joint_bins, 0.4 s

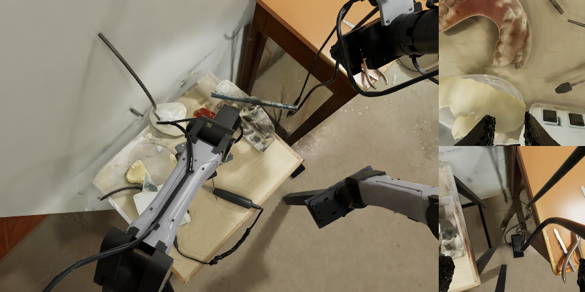R joints -13 77 100 -83 -5 -12, 282 -354 313, 49 -1 -87, 1 -100 2, 94. L joints -55 128 104 -79 -17 35, 260 34 55, 11 35 -93, -99 5 -10, 25. Camera 145 2 775, 17 -9 -98, -46 -89 0

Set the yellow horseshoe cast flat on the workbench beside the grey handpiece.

128 128 128 128 128 128 255 101 115 129 100 143 66 59
